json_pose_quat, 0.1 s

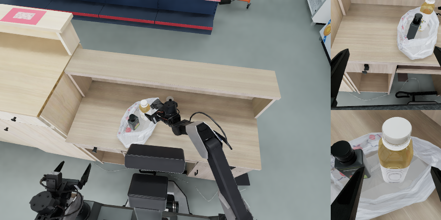R 494 68 174, 56 70 -44, 78 -63 -1, 79. L 137 336 294, 96 -2 -26, -1 -100 5, 106. Camera 9 -28 1030, 50 2 -87, 7 -100 2
{"right": {"position": [0.494, 0.068, 0.174], "rotation": [0.234, -0.767, -0.364, -0.474], "gripper": 0.079}, "left": {"position": [0.137, 0.336, 0.294], "rotation": [0.021, 0.795, 0.010, 0.607], "gripper": 0.106}}

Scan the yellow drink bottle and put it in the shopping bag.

{"right": {"position": [0.497, 0.068, 0.207], "rotation": [0.235, -0.765, -0.363, -0.478], "gripper": 0.078}}
